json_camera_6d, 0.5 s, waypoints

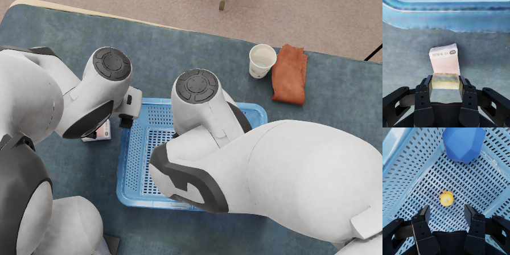R 8 47 933, 0 35 94, 61 75 -28, 54. L -248 -16 978, -34 29 89, -10 93 -34, 39. Camera 989, 0 -34 -94
{"right": {"position": [0.008, 0.047, 0.933], "rotation": [0.795, -0.567, 0.214, 0.606, 0.746, -0.275], "gripper": 0.054}, "left": {"position": [-0.248, -0.016, 0.978], "rotation": [0.937, 0.201, 0.287, -0.095, 0.935, -0.342], "gripper": 0.039}}

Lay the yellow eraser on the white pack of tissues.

{"right": {"position": [0.009, 0.066, 0.983], "rotation": [0.795, -0.568, 0.212, 0.606, 0.746, -0.276], "gripper": 0.053}, "left": {"position": [-0.251, -0.007, 1.000], "rotation": [0.936, 0.200, 0.289, -0.095, 0.935, -0.342], "gripper": 0.000}}
